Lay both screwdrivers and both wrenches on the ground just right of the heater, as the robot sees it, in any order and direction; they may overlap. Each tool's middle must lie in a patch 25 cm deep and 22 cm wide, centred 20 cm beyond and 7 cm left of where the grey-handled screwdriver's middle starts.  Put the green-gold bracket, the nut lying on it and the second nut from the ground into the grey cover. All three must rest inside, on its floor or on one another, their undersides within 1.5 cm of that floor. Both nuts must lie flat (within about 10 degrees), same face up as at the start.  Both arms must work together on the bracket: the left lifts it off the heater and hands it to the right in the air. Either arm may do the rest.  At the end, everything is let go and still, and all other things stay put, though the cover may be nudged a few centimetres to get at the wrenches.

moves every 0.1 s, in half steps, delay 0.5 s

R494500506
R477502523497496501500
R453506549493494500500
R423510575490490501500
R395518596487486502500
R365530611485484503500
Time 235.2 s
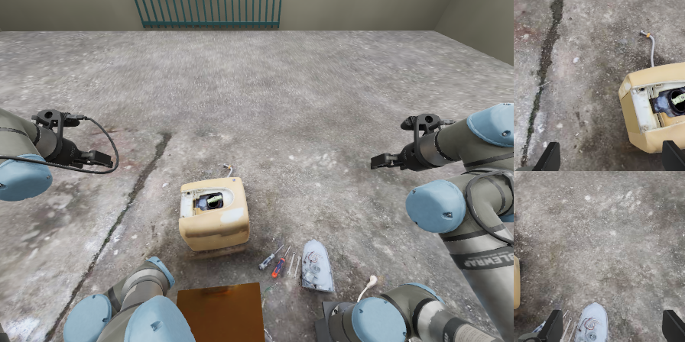C549 R605618359501586550600500499088 L382624360503588547600497501088

R337546619481482500500
R309566622479480499500
R286586618479478499500
R267606604478478498500
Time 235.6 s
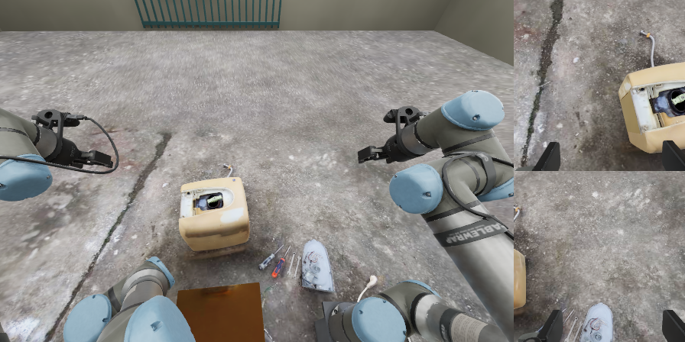C549 R593620370498589545600500505088 L382624360503588547600497501088

R252628586477480496500
R244648565477480496500
R243664541478480494500
R251674516479480492500
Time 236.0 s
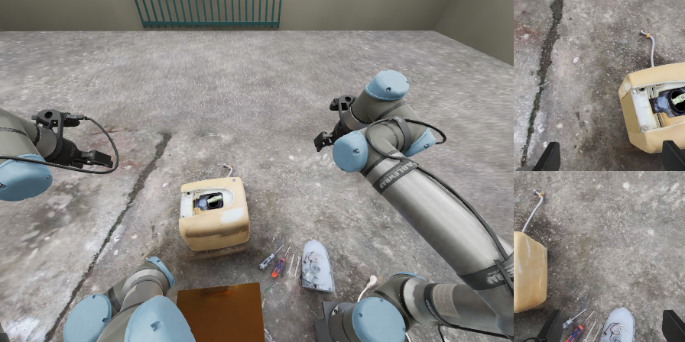C549 R560631392493594533599502517088 L382624360503588547600497501088

R266682492480480491500
R289682473482482492500
R314672460486484492500
R345656455488488493500
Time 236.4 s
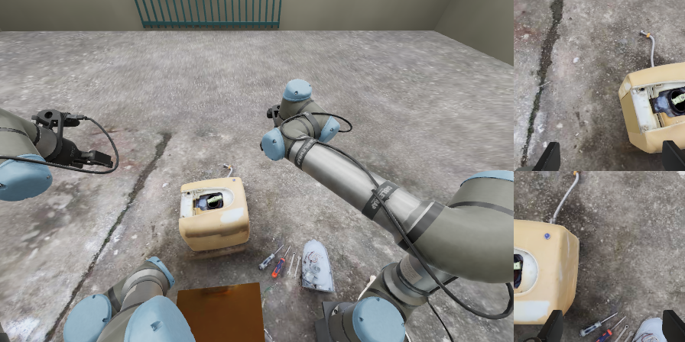C549 R514657406492598518596502529088 L382624360503588547600497501088

R376632455490490494500
R411600462491492495500
R446562473496494495500
R477528489
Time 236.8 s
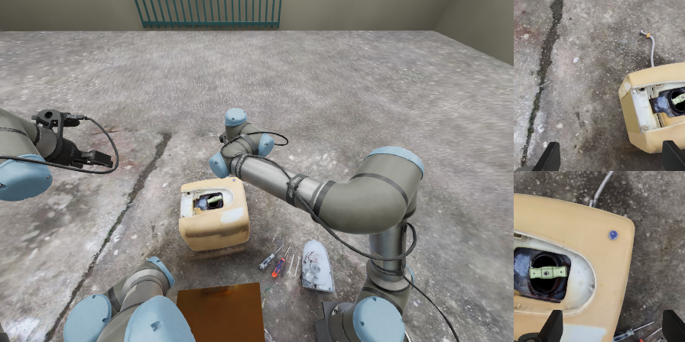C549 R474690402496600506592501540088 L382624360503588547600497501088

R492508498
hold
hold
hold
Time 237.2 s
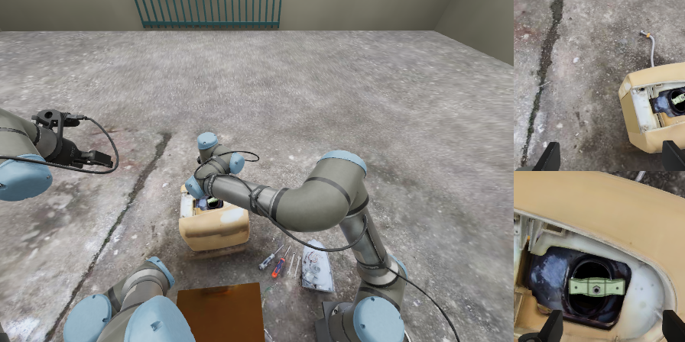C549 R456710395500600500589500545088 L382624360503588547600497501088

R498514499500500500460
R496524500500502500460
R496532500500502500460
R496532500500500500460
R498532499500500500469
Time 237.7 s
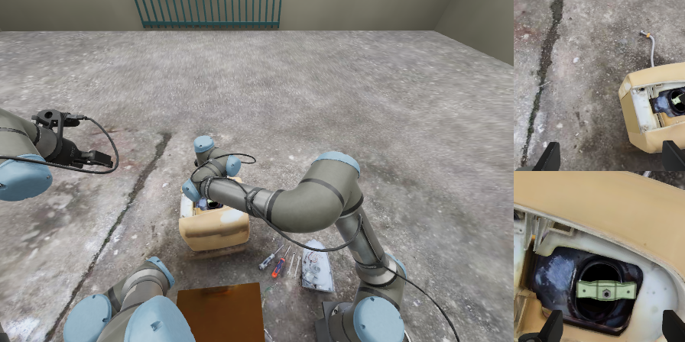C549 R455710395500600500589499545088 L382624360503588547600497501088

R498532499500500500477
R501526498500500500489
R501518498
R501512498
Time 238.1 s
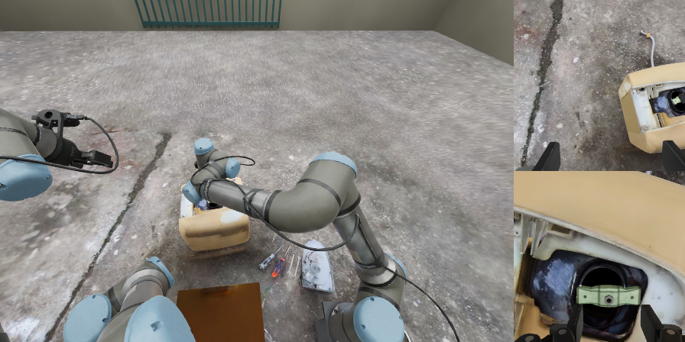C549 R455715395500600500589500545041 L382624360503588547600497501088

R500510500
R500508500
R501504498
R500502500500500500476
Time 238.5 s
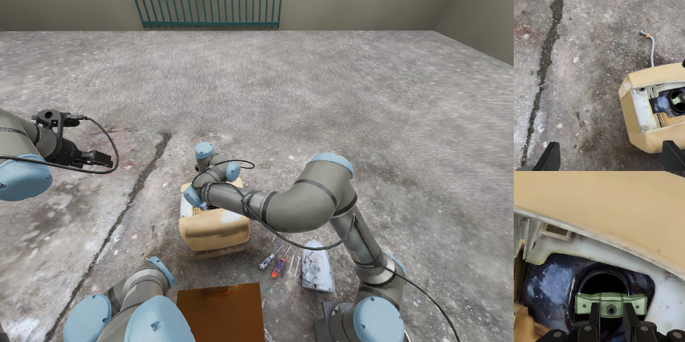C549 R454719395500600501589500545024 L382624360503588547600497501088

R501502498500500500476
R498500499500500500477
R498500499500500500492
R500500500500500500492
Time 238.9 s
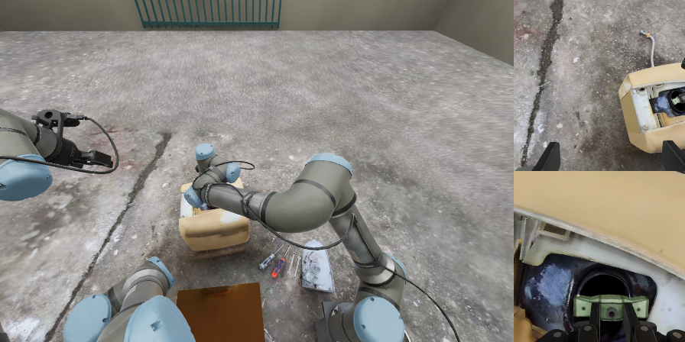C549 R454720395500600500589500545024 L382624360503588547600497501088

R500500500500500500492
R500490500
R500478500
R500468500
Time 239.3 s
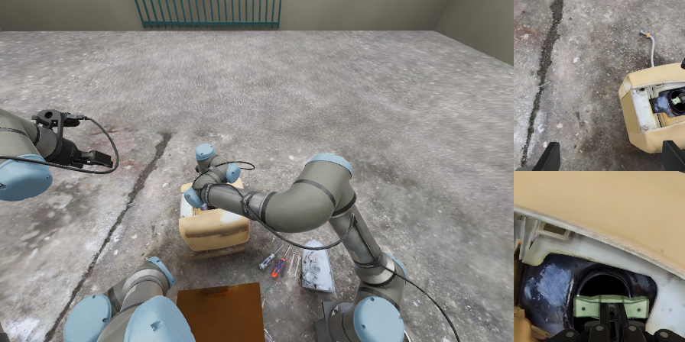C549 R454720395500600500589500545009 L382624360503588547600497501088

R499462502
R499464502
R499462502
R499464502
R499462502
R499476502
R499486502
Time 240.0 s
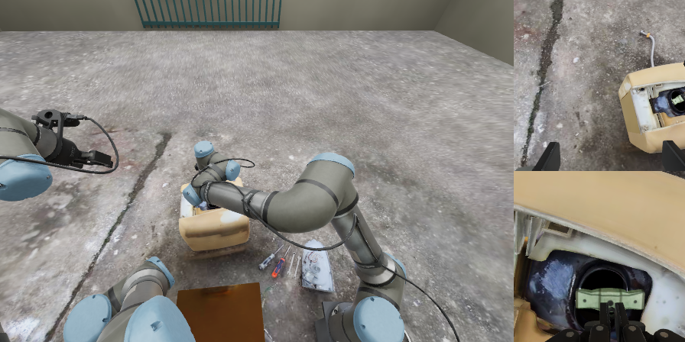C549 R455715395501600500589499545009 L382624360503588547600497501088

R499494502
R499494502
R500496500
hold
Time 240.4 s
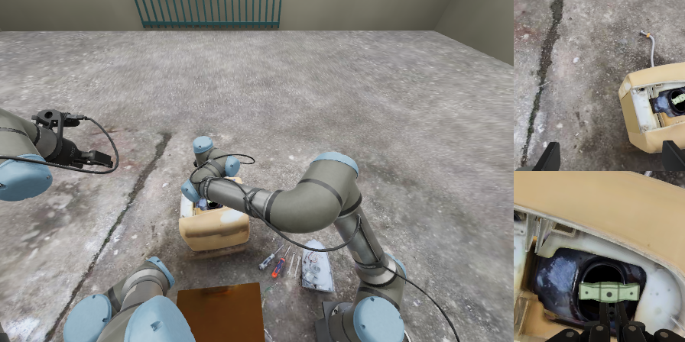C549 R455710395500600500589499545009 L382624360503588547600497501088

hold
hold
hold
R513498498500502500492
R547496495500508500492
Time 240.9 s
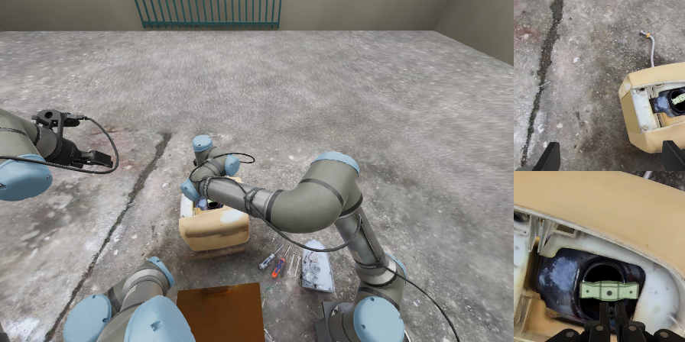C549 R454709395500600501589500545009 L382624360503588547600497501088

R594494490500518500492
R638494479500526500492
R666496466500530500492
R685500451500530500492
R685506442499530502492
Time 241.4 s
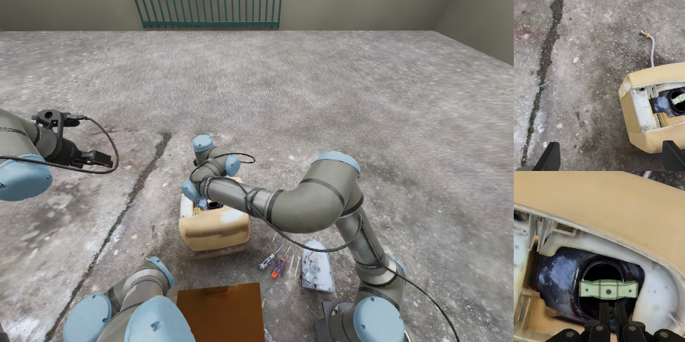C549 R457709394500600500590500544009 L382624360503588547600497501088

R668510439499528502492
R634512447500524500492
R585510462500516500492
R538504483500508500492
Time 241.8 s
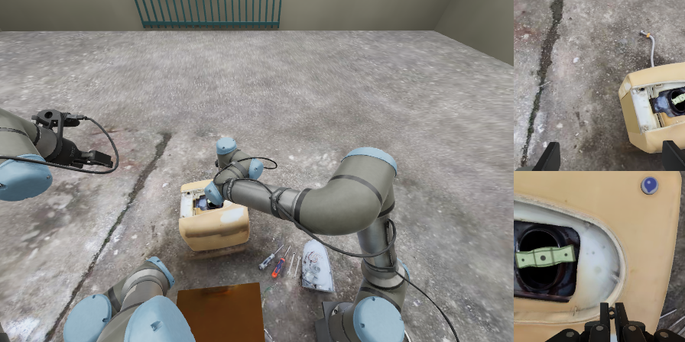C549 R486709388501600500596499527009 L382624360503588547600497501088

R509502496
hold
hold
hold
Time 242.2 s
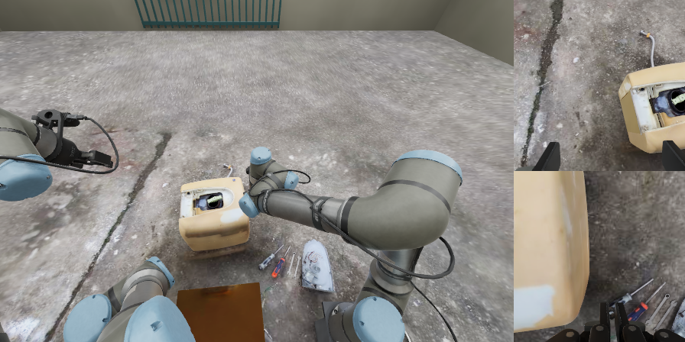C549 R512710378500600500599500512009 L382624360503588547600497501088

R502506504
R514526508500502500492
R531556514500506500492
R553588517500510500492
R572610519500512500492
R591628514498516499492
R610640507498518499492
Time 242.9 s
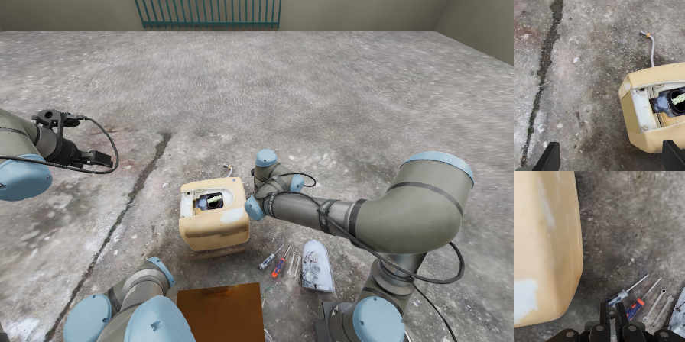C549 R513712379500600500599500511009 L382624360503588547600497501088

R624648494498520499492
R638648479500520500492
R647644464500522500492
R653634446500522500492
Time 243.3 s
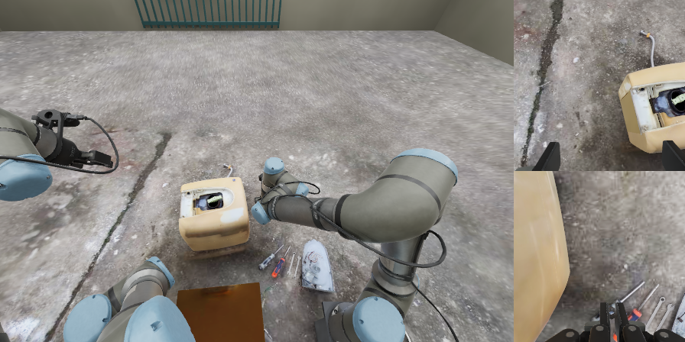C549 R528733382500600500600500502009 L382624360503588547600497501088

R650620431498522499492
R647604417498522499492
R638586407498522499492
R627570403500522500492
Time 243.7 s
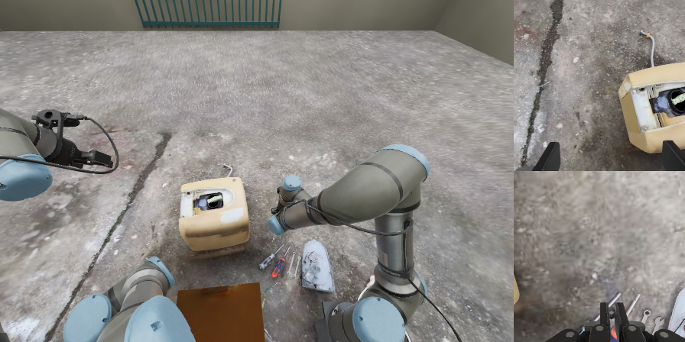C549 R549757379499600501599501490009 L382624360503588547600497501088

R611552403500520500492
R594538407498518499492
R578526416498514499492
R561518429498512499492
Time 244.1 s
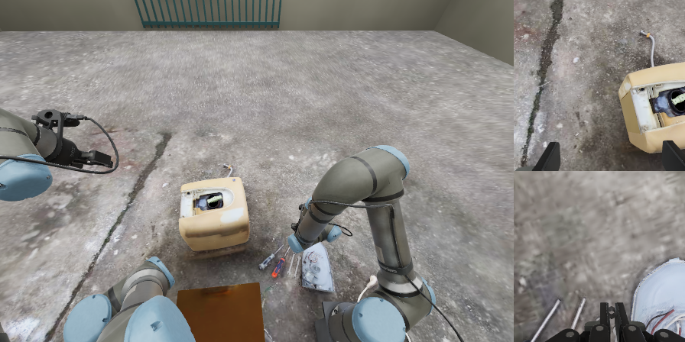C549 R576776366500600500597500476009 L382624360503588547600497501088

R544510445500508500492
R527506467
R512502484
R503502495
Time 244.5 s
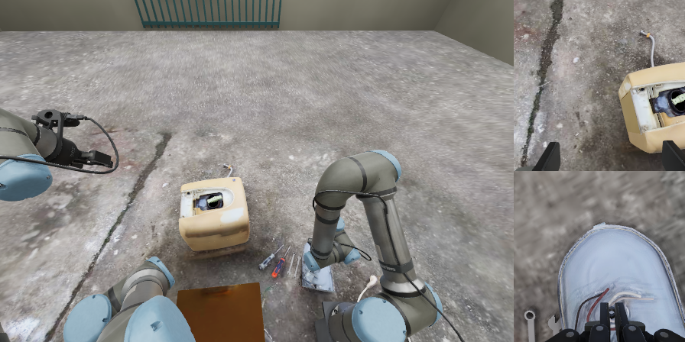C549 R596785348500600500593500464009 L382624360503588547600497501088

hold
hold
hold
R502512497
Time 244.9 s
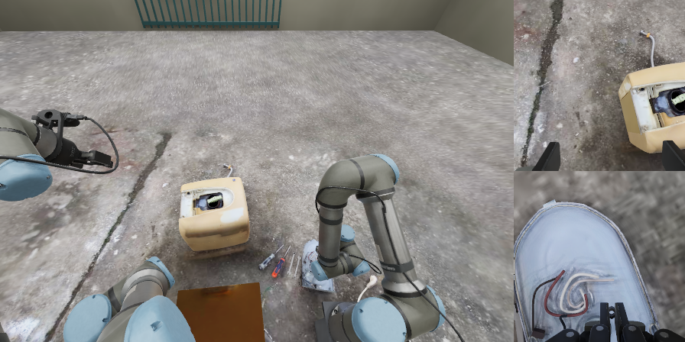C549 R600786342500600500592500461009 L382624360503588547600497501088

R504524493
R505532496
R504532498
R502532501
R501532498
R500522500
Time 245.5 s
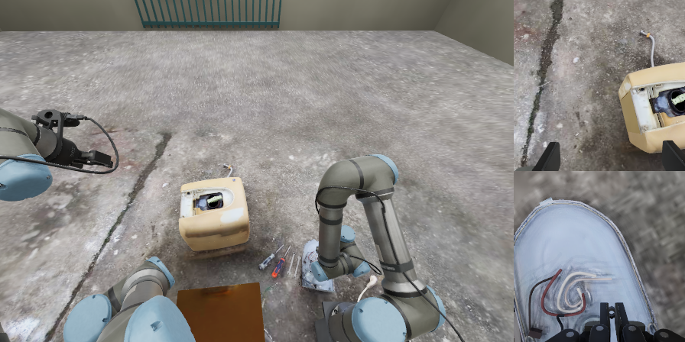C549 R601788341500600500592500461009 L382624360503588547600497501088

R500512500
R499506502
R500508500
R500508500
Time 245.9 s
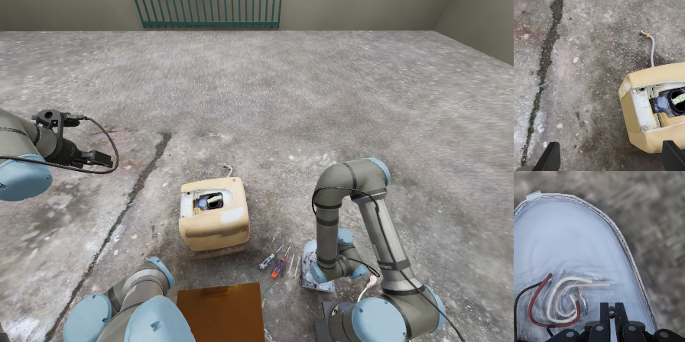C549 R601793341500600500592500461009 L382624360503588547600497501088

R500504500
R499502502
R499500502500502500514
R499500502500502500511
